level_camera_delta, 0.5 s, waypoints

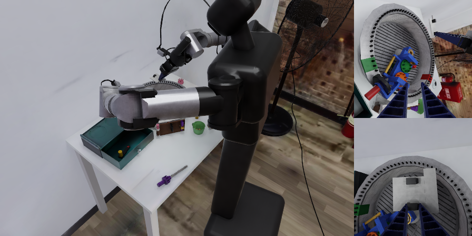R -83 850 1189, -59 78 21, 58 23 78, 18. L -159 826 990, 33 55 77, 59 -75 28, 23. Camera 1044, 0 70 72, 100 -1 0

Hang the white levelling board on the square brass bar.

R480501389481507527482 L500502499500500500499
